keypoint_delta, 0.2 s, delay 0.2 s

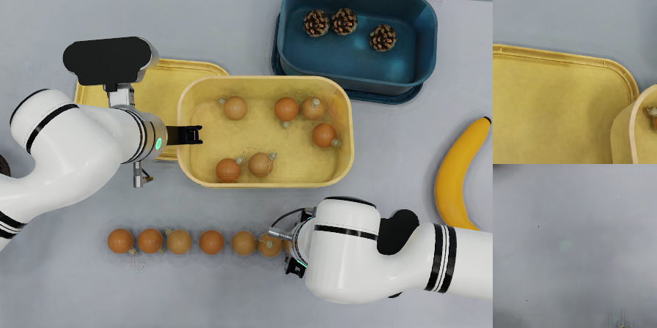R 107 831 106, 0 99 12, -27 11 -96, 45. L -58 768 248, 25 92 30, 97 -25 -2, 4. Camera 857, 4 96 26, 100 -4 0

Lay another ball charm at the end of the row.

R498474497499500496502499504 L500500500495501500504499499
